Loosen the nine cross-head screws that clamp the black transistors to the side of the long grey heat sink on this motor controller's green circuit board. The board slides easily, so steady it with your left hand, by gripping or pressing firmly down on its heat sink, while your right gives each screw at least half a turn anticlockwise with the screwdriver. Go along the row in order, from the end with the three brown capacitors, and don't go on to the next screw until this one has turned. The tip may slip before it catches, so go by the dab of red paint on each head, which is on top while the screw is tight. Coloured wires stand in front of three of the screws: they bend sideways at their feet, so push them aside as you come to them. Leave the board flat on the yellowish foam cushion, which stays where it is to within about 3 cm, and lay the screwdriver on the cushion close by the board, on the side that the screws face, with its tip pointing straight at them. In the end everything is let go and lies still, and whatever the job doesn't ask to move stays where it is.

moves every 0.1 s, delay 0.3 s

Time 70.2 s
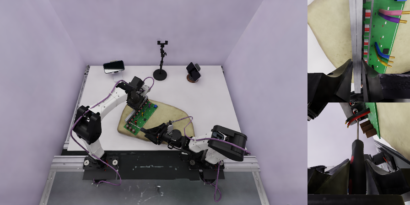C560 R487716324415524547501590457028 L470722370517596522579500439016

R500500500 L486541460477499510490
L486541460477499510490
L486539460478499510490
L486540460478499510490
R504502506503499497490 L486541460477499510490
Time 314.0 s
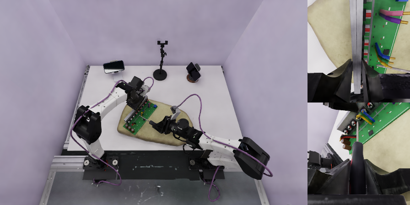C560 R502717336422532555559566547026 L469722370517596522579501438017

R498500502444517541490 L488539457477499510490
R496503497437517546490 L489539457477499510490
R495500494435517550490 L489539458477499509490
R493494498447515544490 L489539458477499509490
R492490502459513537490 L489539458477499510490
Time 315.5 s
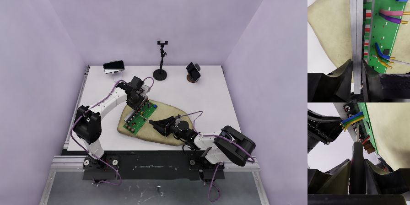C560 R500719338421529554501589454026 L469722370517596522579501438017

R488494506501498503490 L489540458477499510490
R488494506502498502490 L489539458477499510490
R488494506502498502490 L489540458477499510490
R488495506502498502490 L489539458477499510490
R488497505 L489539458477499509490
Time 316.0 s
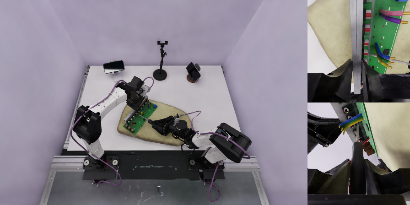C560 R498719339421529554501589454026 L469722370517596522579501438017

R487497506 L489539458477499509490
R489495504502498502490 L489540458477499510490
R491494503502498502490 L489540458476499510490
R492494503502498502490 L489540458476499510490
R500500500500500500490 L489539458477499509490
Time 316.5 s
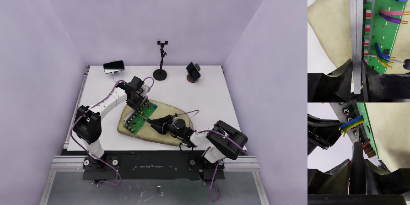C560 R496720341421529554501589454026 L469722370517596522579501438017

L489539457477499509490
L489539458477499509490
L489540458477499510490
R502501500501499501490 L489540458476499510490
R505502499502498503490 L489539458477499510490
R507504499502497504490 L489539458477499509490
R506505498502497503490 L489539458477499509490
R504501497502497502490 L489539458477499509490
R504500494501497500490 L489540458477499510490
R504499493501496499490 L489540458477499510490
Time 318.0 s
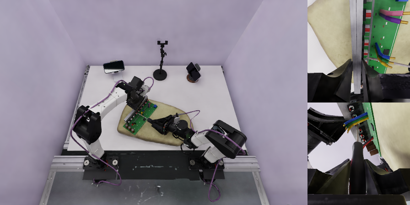C560 R498717339419522554497591458026 L469722370517596522579501438017

R506501492507496492490 L489540458477499510490
R506504492506496492490 L489539458477499510490
R504506493505496491490 L489539458477499509490
R502507493505496490490 L489540458477499510490
R501504493506496490490 L489539458477499510490
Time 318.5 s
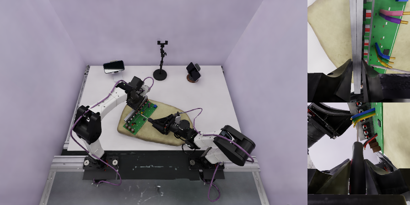C560 R499713338418520554501594466026 L469722370517596522579501438017

R499501495507496491490 L489540458477499510490
R498498496508496491490 L489539458477499510490
R496497497507496492490 L489539458477499509490
R495496498520492484490 L489540458477499510490
R495496500533489475490 L489540458477499510490
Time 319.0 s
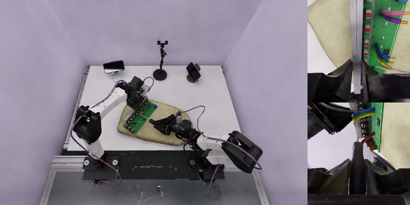C560 R501713336419524553510595472026 L469722370517596522579501438017

R496498500543486468490 L489540458477499510490
R497500500549485463490 L489539458477499509490
R498504500551484461490 L489539458477499509490
R499507501552484459490 L489540458477499510490
R500506503545487464490 L489540458476499510490
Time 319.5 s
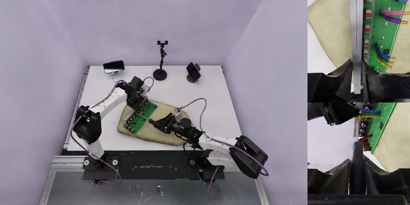C560 R500711335419525553533594507026 L469722370517596522579501438017

R500504504538489470490 L489540458476499510490
R501502505507499493490 L489539458477499510490
R501500505479507514490 L488539457477499510490
R500498505456514531490 L488539457477499510490
R500499503443516540490 L489539458477499510490
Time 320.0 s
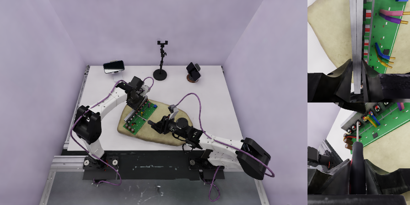C560 R500713335421530553558563552026 L469722370517596522579501438017

R498502499437516545490 L489539458477499510490
R496499497435516549490 L489539458477499509490
R493494499446514543490 L489539458477499510490
R500500500500500500490 L489539458477499510490
R500500500500500500490 L489540458476499510490
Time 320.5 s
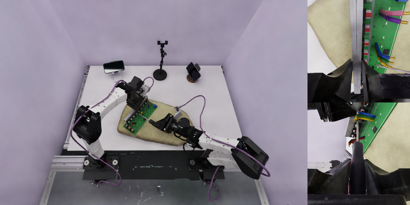C560 R500715335421530553531595492026 L469722370517596522579501438017

R501500500506498496490 L489540458477499510490
R499501502 L489539458477499509490
R499504502 L489539458477499509490
R499504502 L489539458477499509490
R500503503502497499490 L489540458477499510490
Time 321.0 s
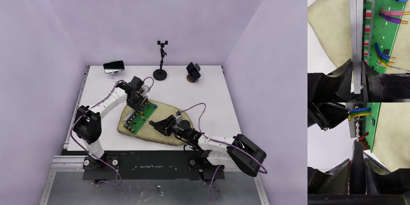C560 R501715335421529553520596479026 L469722370517596522579501438017

R501503503506494497490 L489540458477499510490
R500500502510493495490 L489540458477499510490
R499495499513492494490 L489540458477499510490
R497492497514492493490 L489539458477499510490
R496489497515492493490 L489539458477499509490
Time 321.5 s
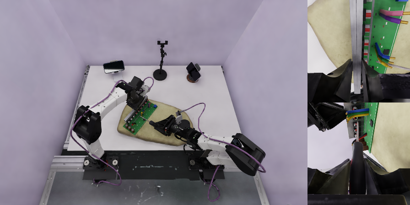C560 R501716336421530553523595480026 L469722370517596522579501438017

R495486498515493492490 L489539458477499509490
R495486498515493492490 L489539458477499510490
R496490499524490483490 L489540458476499510490
R496494498534487475490 L489540458477499510490
R496497498543485468490 L489540458477499510490
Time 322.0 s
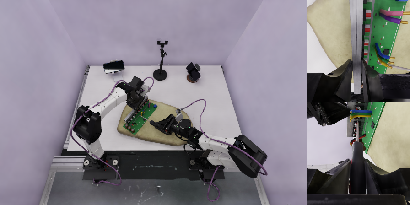C560 R502715335420529553531595496026 L469722370517596522579501438017

R498499499547484465490 L489539458477499509490
R499502503541487469490 L489539458477499509490
R498502508534490474490 L489539458477499510490
R497501510525493481490 L489540458477499510490
R497500508498501501490 L489540458477499510490
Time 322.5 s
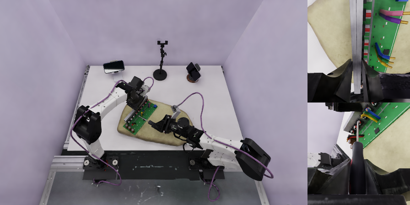C560 R500713334420531551554574540026 L469722370517596522579501438017

R498501505473508518490 L489539458477499510490
R498499503453514533490 L489539458477499509490
R498499501442517542490 L489540458477499510490
R497500497437517547490 L489540458477499510490
R495496496435518550490 L489540458477499510490
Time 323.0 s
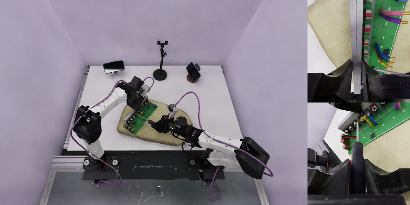C560 R500714337422532554555575536026 L469722370517596522579501438017

R494490499447515544490 L489539458477499510490
R493485503459512536490 L489539458477499509490
R492484505476507525490 L489540458477499510490
R492487504487503517490 L489540458477499510490
R494493503494500510490 L489540458477499510490
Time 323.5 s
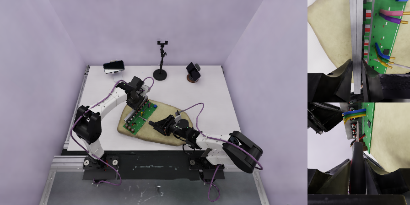C560 R499717336420531552513593465026 L469722370517596522579501438017

R494496503497499506490 L489539458477499510490
R494497502499498503490 L489539458477499509490
R493497502500498502490 L489540458477499510490
R492496503500498502490 L489540458477499510490
R491495504501498502490 L489540458476499510490
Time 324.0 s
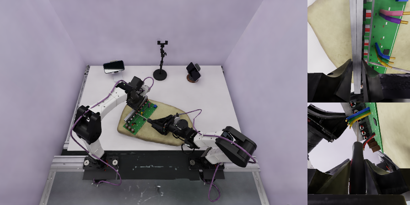C560 R498715338419526553499589455026 L469722370517596522579501438017

R490494505501498503490 L489539458477499510490
R489492506502498503490 L489539458477499509490
R489492506502498503490 L489539458477499510490
R500500500500500500490 L489539458477499509490
R500500500 L489540458477499510490
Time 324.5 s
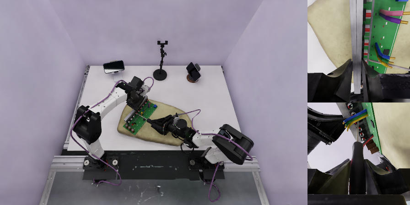C560 R497716339419527552500589454026 L469722370517596522579501438017

R501500500 L489539458477499509490
L489540458477499510490
R504501500501499501490 L489540458477499510490
R506502499501497502490 L489540458477499510490
R509504499502496504490 L489539458477499509490
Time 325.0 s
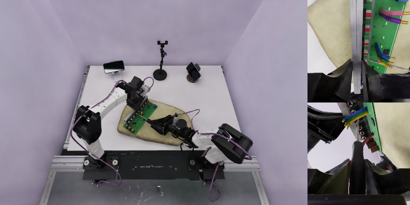C560 R496716338419527552500589454026 L469722370517596522579501438017

R507504498502496503490 L489539458477499509490
R504500496503495502490 L489540458477499510490
R500492493504495501490 L489540458476499510490
R500488492506495501490 L489540458476499510490
R501490494505496500490 L489539458477499509490
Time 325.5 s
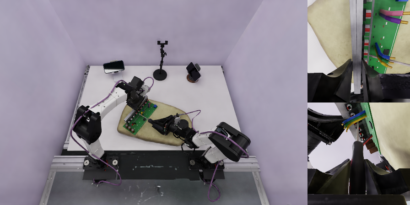C560 R499718339418525551498589454026 L469722370517596522579501438017

R502492493506496498490 L488539457477499510490
R502497491507495495490 L489539458477499509490
R503498491508495493490 L489540458477499510490
R503498491508495492490 L489540458477499510490
R502501492512494489490 L489539458477499509490
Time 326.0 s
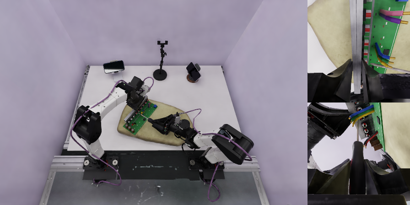C560 R499713338417521551498591459026 L469722370517596522579501438017

R501502493516492485490 L489539458477499509490
R500504495527489477490 L489539458477499510490
R498502497537486470490 L489540458476499510490
R497499499546484465490 L489540458476499510490
R498502499550483461490 L489540458477499510490
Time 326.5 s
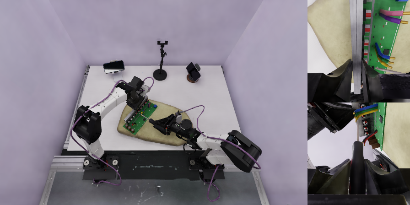C560 R500713336417523550511596474026 L469722370517596522579501438017

R501507499551484459490 L488539457477499510490
R501510497552484457490 L489539457477499510490
R502509499545486463490 L489539458477499509490
R502506502538489469490 L489539458477499509490
R503503505507499493490 L489539458477499509490
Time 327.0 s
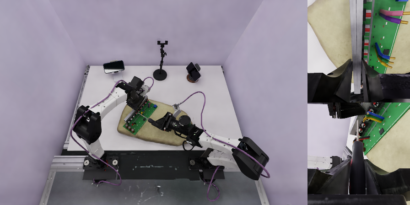C560 R500711336418528549547583531026 L469722370517596522579501438017

R502500505479507514490 L489540458477499510490
R501497504456513531490 L489540458476499510490
R500499501443516541490 L489540458477499510490
R497501497437515546490 L489539458477499510490
R495495495435515550490 L489539458477499509490
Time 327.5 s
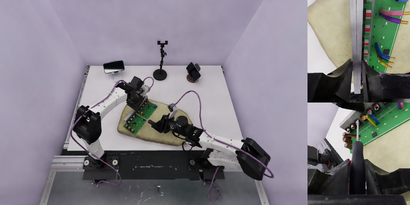C560 R501713337420531552554575538026 L469722370517596522579501438017

R493488498448513544490 L489539458477499510490
R493482502460511537490 L489539458477499510490
R492480505477506526490 L489539458477499510490
R493483505488503517490 L489539458477499509490
R494490504494501510490 L489539458477499509490
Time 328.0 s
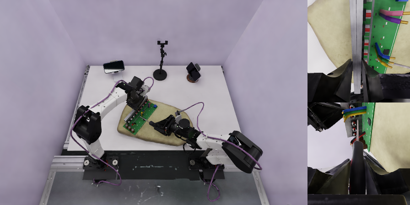C560 R500717336418529550513593467026 L469722370517596522579501438017

R494494503498499506490 L489540458477499510490
R493496503499499504490 L489540458476499510490
R492497503500498503490 L489540458477499510490
R491495503501498503490 L489539458477499509490
R490493504502498503490 L489539458477499509490
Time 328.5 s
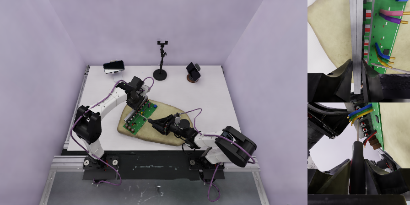C560 R499714338417524551499590456026 L469722370517596522579501438017

R489492505502498503490 L489540458477499510490
R489491505502498503490 L489540458477499510490
R489492504502498503490 L489539458477499510490
R489493504502498502490 L489539458477499509490
R500500500500500500490 L489540458477499510490
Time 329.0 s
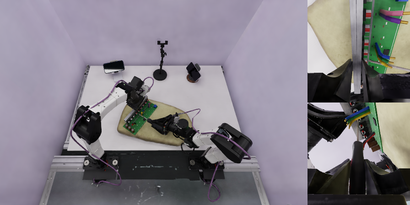C560 R497715339417524551499590455026 L469722370517596522579501438017

R500500500 L489540458477499510490
R501500500 L489540458477499510490
L489539458477499509490
R503501500501498499490 L489539458477499509490
R506501501503495499490 L489540458477499510490
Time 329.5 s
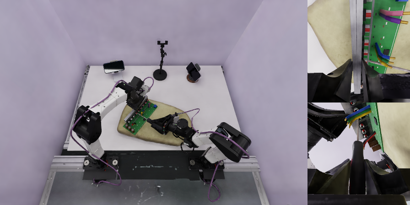C560 R497715339417523550498590455026 L469722370517596522579501438017

R509501501505493499490 L489540458476499510490
R508501499505493499490 L489540458477499510490
R505499494507492497490 L489539458477499510490
R503498489508492495490 L489539458477499510490
R505496488509493494490 L489539458477499509490
R506495489509494493490 L489540458477499510490
R505500492506495494490 L489539458477499510490
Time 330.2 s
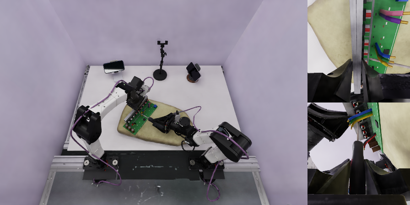C560 R499715340415522548501591460026 L469722370517596522579501438017

R503505492504496493490 L489540458477499510490
R501506492502496493490 L489539458477499509490
R500502491503496494490 L489539458477499509490
R499497491504496495490 L489540458477499510490
R497496491505497495490 L489540458476499510490
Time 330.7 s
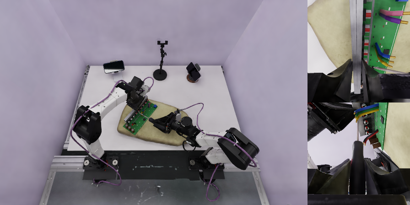C560 R501713337414522547507594467026 L469722370517596522579501438017

R496496491505496495490 L489540458477499510490
R495494492505497495490 L489539458477499509490
R495492494505497496490 L489539458477499509490
R495491496505498497490 L489539458477499510490
R494492496505498497490 L489540458477499510490
